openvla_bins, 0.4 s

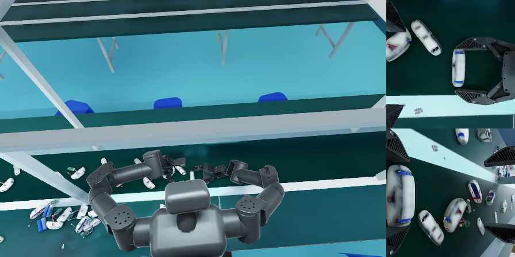R -17 328 1427, -85 32 41, -7 -84 53, 96. L -114 294 1357, 26 51 82, 6 84 -54, 108. Camera 1388, -2 -54 -84

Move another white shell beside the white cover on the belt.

128 128 128 129 128 128 255 128 128 128 128 128 128 255
